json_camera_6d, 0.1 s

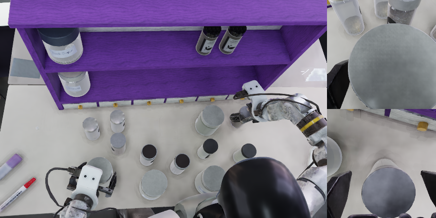R 257 18 902, -25 11 96, 91 -31 28, 79. L -175 169 772, 15 -49 86, 95 31 1, 81. Camera 859, 13 -40 -91
{"right": {"position": [0.257, 0.018, 0.902], "rotation": [-0.332, -0.943, 0.018, 0.908, -0.315, 0.276], "gripper": 0.079}, "left": {"position": [-0.175, 0.169, 0.772], "rotation": [0.271, -0.817, -0.509, 0.951, 0.311, 0.008], "gripper": 0.081}}

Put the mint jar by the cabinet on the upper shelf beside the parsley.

{"right": {"position": [0.257, 0.015, 0.908], "rotation": [-0.341, -0.940, -0.028, 0.900, -0.335, 0.280], "gripper": 0.081}, "left": {"position": [-0.176, 0.174, 0.773], "rotation": [0.269, -0.824, -0.499, 0.951, 0.308, 0.003], "gripper": 0.081}}
